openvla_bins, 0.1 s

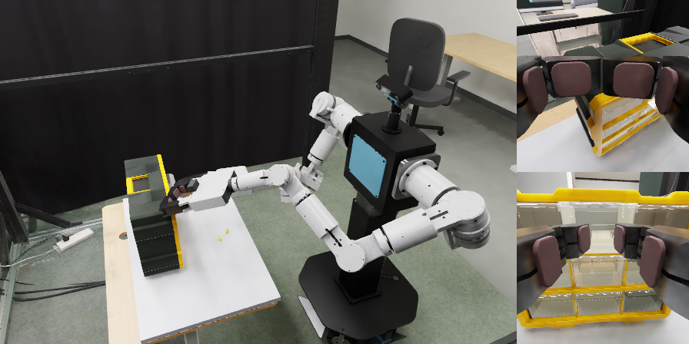R -311 68 1535, -97 13 -20, -23 -53 82, 43. L -343 102 1336, -91 21 36, 19 -54 82, 0. Base. Camera 1174, 0 -83 -56

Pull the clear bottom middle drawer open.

128 128 128 128 128 128 100 128 128 128 128 128 128 0 128 128 128
